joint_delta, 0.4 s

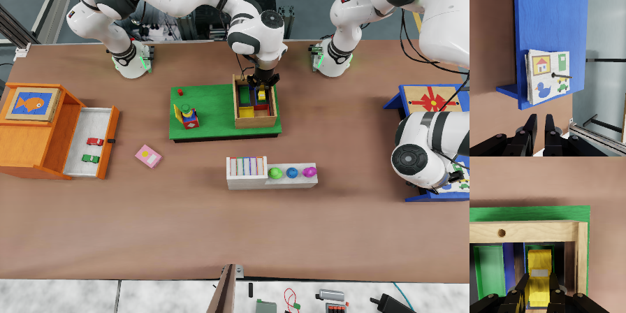R joints 49 36 26 -87 -18 119 -103, 245 135 163, 0 1 -100, -6 100 1, 26. L joints 12 29 -20 -86 58 99 155, 687 681 293, 0 74 -67, -1 67 74, 14. Camera 853 32 1049, -32 -1 -95, 0 100 -1

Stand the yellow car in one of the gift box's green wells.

R499506500494496512503474 L500500500500500500500501
